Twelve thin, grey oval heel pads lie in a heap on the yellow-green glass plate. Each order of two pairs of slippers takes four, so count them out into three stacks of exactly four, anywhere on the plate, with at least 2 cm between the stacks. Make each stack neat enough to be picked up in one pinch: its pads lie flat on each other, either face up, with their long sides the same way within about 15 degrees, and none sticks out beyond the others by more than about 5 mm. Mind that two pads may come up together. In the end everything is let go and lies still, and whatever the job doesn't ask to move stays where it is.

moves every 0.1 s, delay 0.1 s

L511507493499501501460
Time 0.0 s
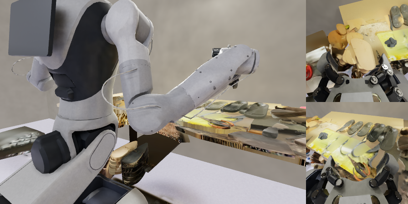C510 R574510432517532593598506480127e495529357 L421496561561556556568500426126e340506479

L522514486498501503460
L528516482497502503460e497492509
L529516481497502503460e496489512
L527517482497502504460
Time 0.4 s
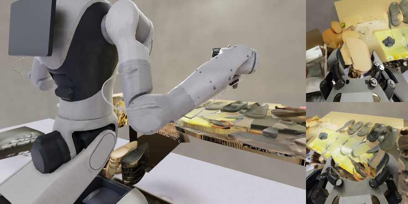C510 R574510432517532593598506480127e495529357 L431503555559560554567500426068e340505481

L527516481497503504472
L527516482497502504488
L529516481497502503500e507494516
L529516481497503502500e507492517
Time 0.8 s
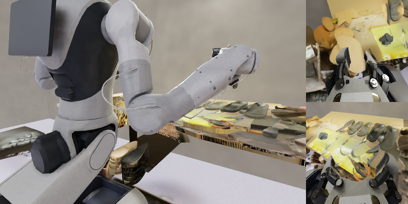C510 R574510432517532593598506480127e495529357 L442509548557565550566500425041e344504486

L526517483498502504500
L527517483497502504500
L529516481496502503500
L528516482497502503500e518497515
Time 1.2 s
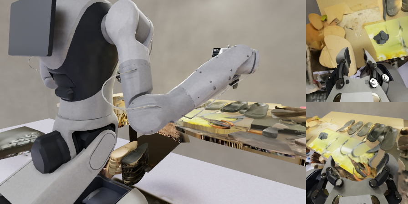C510 R574510432517532593598506480127e495529357 L451515542555570546564501424041e349503491

L529517481497502503500e517495516
L526516484498502504500
L527516482497502503500
L527516481497502503500
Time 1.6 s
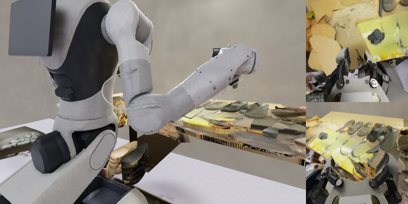C510 R574510432517532593598506480127e495529357 L462522536552574543563500422041e357503496

L525515483497502503500e521496512
L516509489e511491513
L512507494500501502500
L512508493499500502500
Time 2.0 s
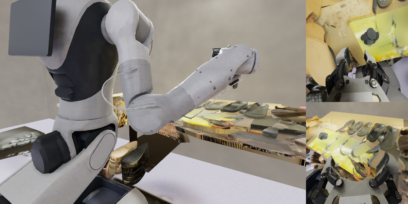C510 R574510432517532593598506480127e495529357 L470527530551577539562500421041e364503499

L513508491498501501500
L511506493e508492509
L509505495499500501500e506489512
L505503498
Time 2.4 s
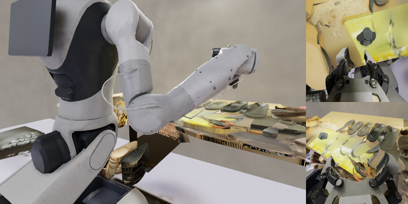C510 R574510432517532593598506480127e495529357 L475530527550578537561499421041e368502501

L505503497500501501500
L505503496
L505503497499500501500e505493506
L506503497e505492508
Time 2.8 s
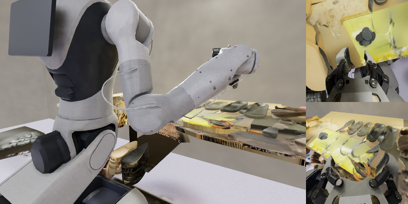C510 R574510432517532593598506480127e495529357 L476532525549579536561499421041e370501503

L504501500
hold
hold
hold
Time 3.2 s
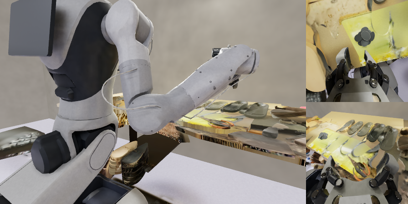C510 R574510432517532593598506480127e495529357 L477532525548580536561499421041e374498505

hold
L507502499499502507509
L513505499498504514509
L518503501498505515506
L517504502498504516500e542470517
L517504502498504516500e542465515
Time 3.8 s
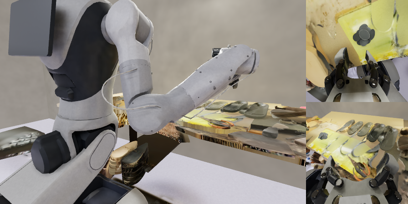C510 R574510432517532593598506480127e495529357 L483535524532590529555507417049e387492509

L516503506499504516500
L515504503498504516500
L515504504499504517500e545457502
L514503506500504516500
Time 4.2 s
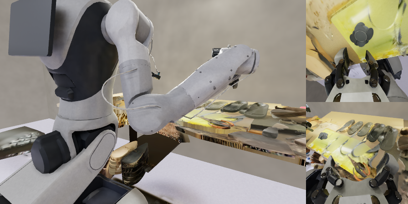C510 R574510432517532593598506480127e495529357 L490537523511597523547515413049e404478512

L512502507501503512500
L508503503500501510500
L504501503500501506500e518482494
L503500503500501505500
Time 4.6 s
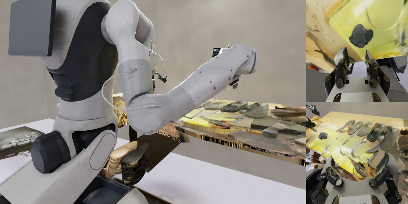C510 R574510432517532593598506480127e495529357 L494538524499598522541520411049e417469508

L503501504500501506500
L505502500499502506500
L505502501499501506500e520487487
L505501501500501506500e521487485
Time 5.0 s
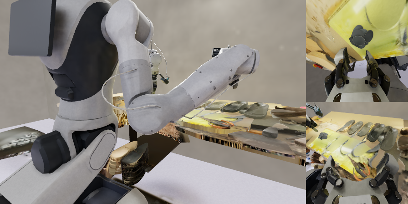C510 R574510432517532593598506480127e495529357 L495539524491598519538521410049e424466504

L504499505502501505500
L501500502
hold
hold
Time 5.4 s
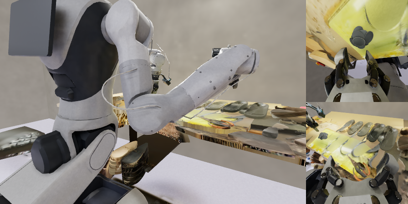C510 R574510432517532593598506480127e495529357 L497539525488597521536525410049e429464501

hold
L499511501498502500500
L498520502497504499500
L497521501497503499500
L497517502498502500500
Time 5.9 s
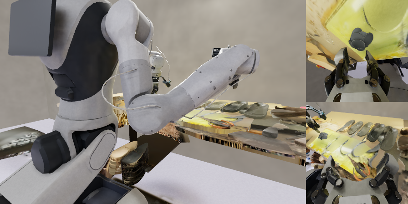C510 R574510432517532593598506480127e495529357 L496545526489598519533522408049e428465501

L498514502e502499498
L498512500499501500500e503496498
L498508504
L499507503
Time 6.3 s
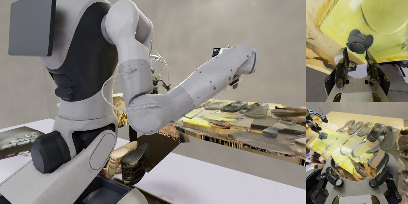C510 R574510432517532593598506480127e495529357 L496549526490598518531520407049e429466500

L500507501499501500500
L500507500
L499505500
L500505499
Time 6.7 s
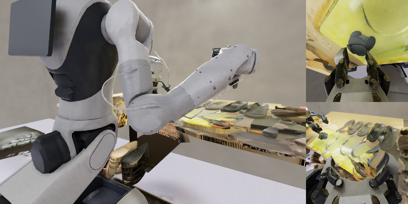C510 R574510432517532593598506480127e495529357 L495551527490598517531520407049e429467500

L500506499e503496498
L500505499e502495499
L499500504
hold
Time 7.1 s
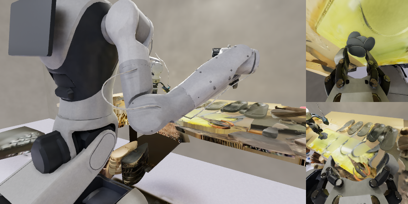C510 R574510432517532593598506480127e495529357 L495553526490598517531519407049e430466499

hold
hold
L500500500500500500480
L500500500500500500480
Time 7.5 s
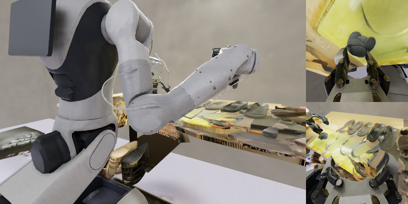C510 R574510432517532593598506480127e495529357 L495553527490598517531520407046e430466499

L500500500500500500488
L500500500500500500490
L500500500500500500490
L500500500500500500490
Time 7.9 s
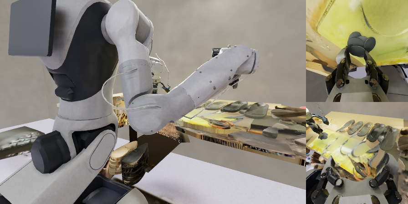C510 R574510432517532593598506480127e495529357 L495553527490598517531520407040e429466500

L501494499
L501488499
L499476495498497497490
L497467491496493495490
L497463488495491493490
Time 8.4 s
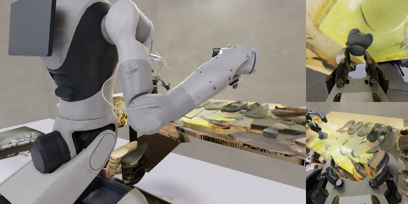C510 R574510432517532593598506480127e495529357 L495544524492599514536516408040e426461503

L497464484495491492490e478472518
L498478491497495496490e487480510
L498492502
L498501501
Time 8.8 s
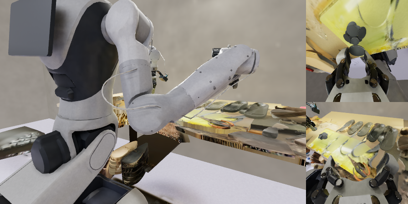C510 R574510432517532593598506480127e495529357 L495535520498600509544509411040e420454508

hold
hold
L496509488499498499490
L494517475498496498490
L493521468497497498490
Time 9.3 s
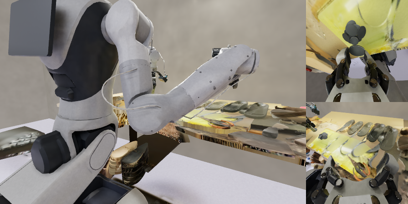C510 R574510432517532593598506480127e495529357 L494537517499600509546509412040e419455509

L493521469497497497490
L493521470497496497490
L493520473497496498490e495510502
L496513482498498499490e498504501
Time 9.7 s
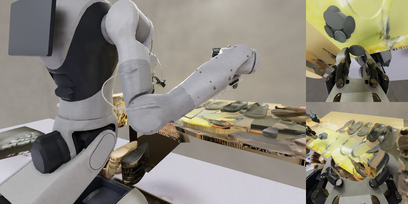C510 R574510432517532593598506480127e495529357 L491546505502600505552503414040e416460511

L497514493499498500490
L499517496
L498518495499498499490
L499515496
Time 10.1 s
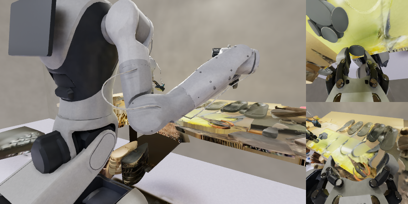C510 R574510432517532593598506480127e495529357 L491552501503600504554502416040e416463510

L498512497
L499509499499499499490
L500508498
L499507499
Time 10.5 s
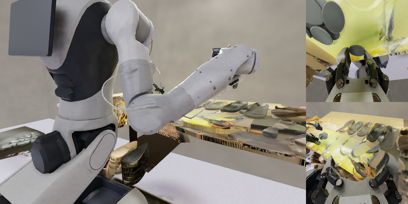C510 R574510432517532593598506480127e495529357 L490557500504600503555500416040e415466510

L500506499
L500504499500499500490
L500504500
L501505500
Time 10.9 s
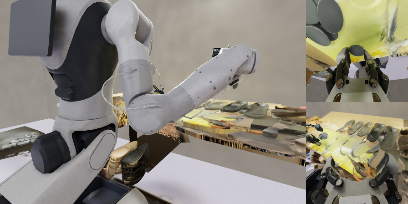C510 R574510432517532593598506480127e495529357 L490559500504600503555500417040e415468510

L501504500
hold
hold
hold
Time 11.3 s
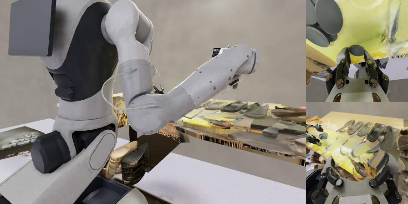C510 R574510432517532593598506480127e495529357 L490560500504600503556500417040e415468510

L500500500500500500514
L500500500500500500509
L500500500500500500505
hold
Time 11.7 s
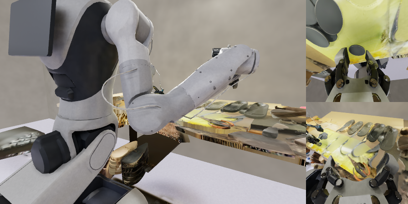C510 R574510432517532593598506480127e495529357 L490560500504600503556500417049e415468510

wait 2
L500484500501496498500
L500469500501492496500
L502465503502489493500
L502469505502486492500
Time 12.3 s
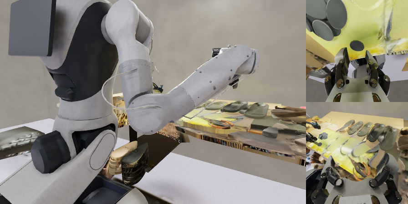C510 R574510432517532593598506480127e495529357 L490551500509599506564499423049e412464512

L500476511502485492500
L500482518502485491500
L497488528504486492500
L496493534505485493500
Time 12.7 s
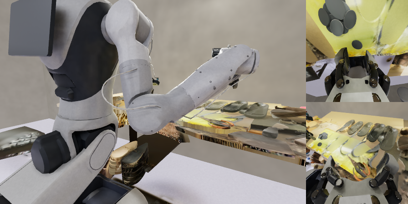C510 R574510432517532593598506480127e495529357 L491544506520597511579491439049e407458515

L496497529503486494500e491485503
L496498523503489495500
L497498519503491496500
L497499508500494498500e498493500
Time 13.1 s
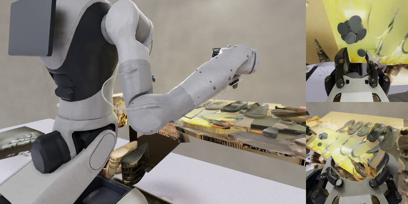C510 R574510432517532593598506480127e495529357 L490543515525595518587486452049e403453517

L498499507500496499500
L499498511502496498500
L499499509501495498500
L498499507500495498500e500491500
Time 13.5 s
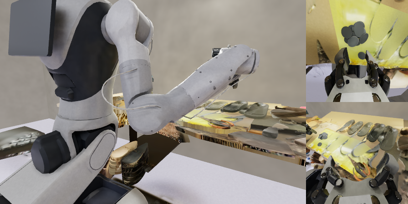C510 R574510432517532593598506480127e495529357 L490543519526594522590484459049e402452517

L499499506500496498500e502486499
L499498509502497499500
L499499507501497499500
L499499505501497499500
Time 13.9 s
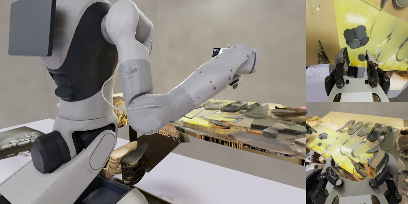C510 R574510432517532593598506480127e495529357 L490542521528593523591482463049e402450517

L499499503e503489498
Le504488498
L500498503
hold
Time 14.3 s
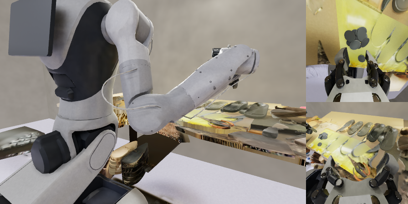C510 R574510432517532593598506480127e495529357 L490542522528593524592482465049e403448516

hold
hold
hold
hold
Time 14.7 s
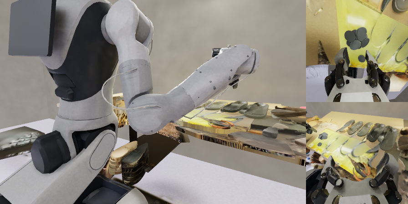C510 R574510432517532593598506480127e495529357 L490542522528593525592482465049e403448516

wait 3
L499511500496501501500
L499520500494501502500
L498521503496500503500
L500517501497500502500e514496494
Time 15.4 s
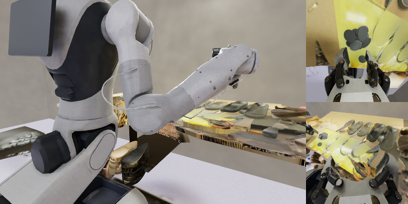C510 R574510432517532593598506480127e495529357 L489548522526595518592482465049e405448516

L501514502e513494494
L499511505500501502500
L499509502
L500508501
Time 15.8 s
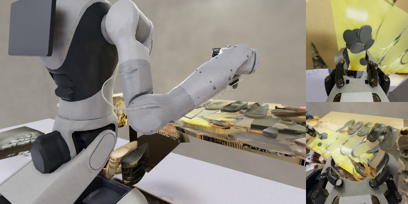C510 R574510432517532593598506480127e495529357 L490552522525596516592482465049e409448514

L500508500499500500500
L500507500e508496496
L500505500e509493495
L500503504
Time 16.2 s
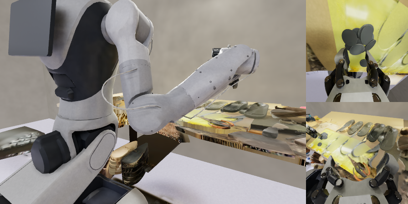C510 R574510432517532593598506480127e495529357 L490555521524596515592482465049e411448513

L500504503
L501503501
L500502500
hold
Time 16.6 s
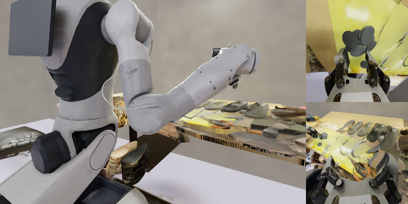C510 R574510432517532593598506480127e495529357 L490556522524596515592482465049e412448513

hold
hold
L500500500499500500477
L500500500499500500477
L500500501500500500486
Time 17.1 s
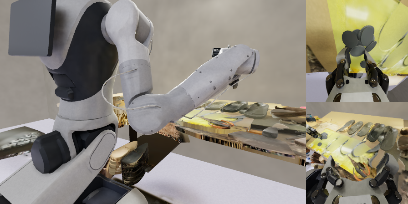C510 R574510432517532593598506480127e495529357 L490556522524596515592482465039e412448513

L500500500500500500488
L499495499500500500488
L498489499500500500488
L501482499500505501490e502480496
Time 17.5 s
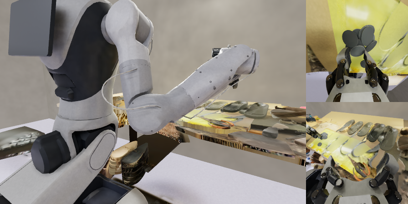C510 R574510432517532593598506480127e495529357 L489554522524596515592482465038e412446512

L503478497501511502490e505476493
L504480498502515503490
L504484496501516503490
L504486497502516503490
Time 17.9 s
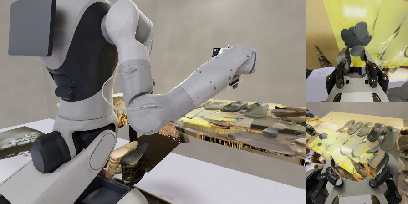C510 R574510432517532593598506480127e495529357 L490548520523597511585485450038e413439511

L505486497502516503490
L505486497502516503490
L506486497502516503490
L506486496501516503490
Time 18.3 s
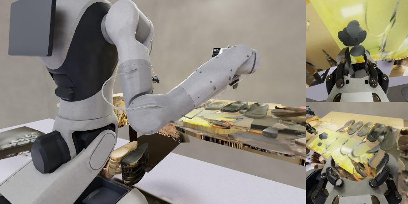C510 R574510432517532593598506480127e495529357 L492542518521598507569490428038e416434507

L506486496501516503490e503494496
L503491500501509501490e500498499
L503496499
hold
